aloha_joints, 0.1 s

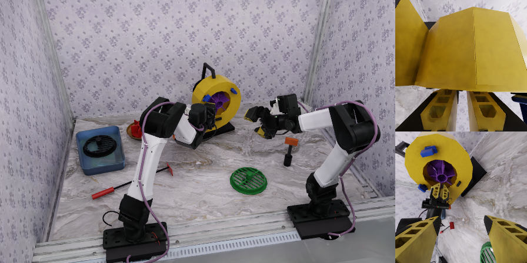R joints 11 72 33 10 -24 51, 348 -162 162, 70 55 -45, -5 -59 -80, 72. L joints -39 124 65 57 -8 -91, 481 -34 164, 87 -49 -3, 4 -1 100, 12. Camera -735 226 941, 80 -13 -58, -16 -99 0
[-0.685, 2.165, 1.134, 0.998, -0.136, -1.594, 0.13, 0.198, 1.264, 0.583, 0.173, -0.425, 0.898, 0.77]

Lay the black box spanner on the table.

[-0.687, 2.161, 1.132, 1.026, -0.138, -1.596, 0.12, 0.324, 1.311, 0.534, 0.546, -0.132, 1.184, 0.81]
